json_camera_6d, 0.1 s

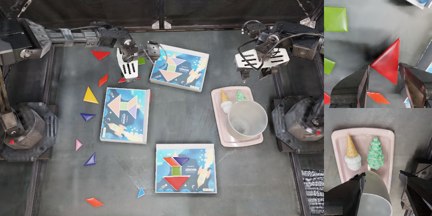R 291 -99 874, 2 39 92, 99 -11 3, 45. L -129 -124 1008, -5 39 92, 25 90 -37, 40. Camera 918, 0 -37 -93
{"right": {"position": [0.291, -0.099, 0.874], "rotation": [-0.117, -0.914, 0.387, 0.993, -0.114, 0.031], "gripper": 0.045}, "left": {"position": [-0.129, -0.124, 1.008], "rotation": [0.968, -0.209, 0.141, 0.248, 0.897, -0.367], "gripper": 0.040}}

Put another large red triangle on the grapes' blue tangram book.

{"right": {"position": [0.291, -0.099, 0.874], "rotation": [-0.117, -0.914, 0.389, 0.993, -0.115, 0.029], "gripper": 0.045}, "left": {"position": [-0.125, -0.135, 0.972], "rotation": [0.905, -0.374, 0.202, 0.422, 0.846, -0.325], "gripper": 0.029}}
